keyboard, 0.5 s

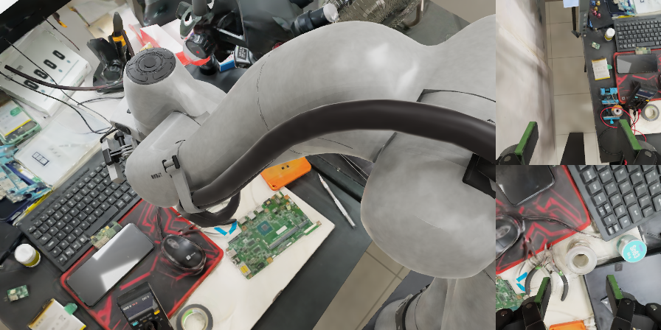R -139 863 415, -3 100 1, -39 -2 92, 70. L -318 571 -25, -36 88 31, 70 3 72, 91. Camera 958, 0 89 45, 100 0 0

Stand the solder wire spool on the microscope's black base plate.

R> a8 f12 q2 l1
